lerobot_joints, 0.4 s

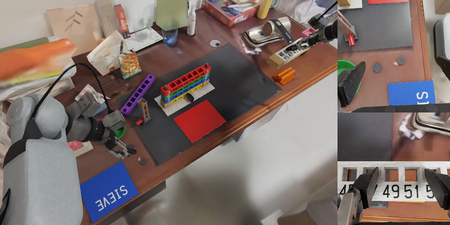R joints -89 -57 20 82 134 -24 -23, 627 -446 192, 57 8 -82, 15 -99 1, 64. L joints -60 -38 94 -64 -51 12 88, 539 303 181, -1 -47 -88, -99 -10 6, 92. Camera 231 308 814, 47 -22 -86, -44 -90 -1
{"right_j1.pos": -88.7, "right_j2.pos": -56.8, "right_j3.pos": 20.1, "right_j4.pos": 81.7, "right_j5.pos": 134.2, "right_j6.pos": -24.5, "right_j7.pos": -22.7, "right_grip.pos": 64, "left_j1.pos": -60.1, "left_j2.pos": -38.0, "left_j3.pos": 94.2, "left_j4.pos": -64.5, "left_j5.pos": -50.9, "left_j6.pos": 12.4, "left_j7.pos": 87.5, "left_grip.pos": 92}

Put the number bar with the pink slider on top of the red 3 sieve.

{"right_j1.pos": -89.0, "right_j2.pos": -61.0, "right_j3.pos": 24.1, "right_j4.pos": 84.6, "right_j5.pos": 140.0, "right_j6.pos": -25.5, "right_j7.pos": -17.6, "right_grip.pos": 23, "left_j1.pos": -63.6, "left_j2.pos": -36.1, "left_j3.pos": 102.1, "left_j4.pos": -65.1, "left_j5.pos": -50.2, "left_j6.pos": 8.1, "left_j7.pos": 87.5, "left_grip.pos": 92}
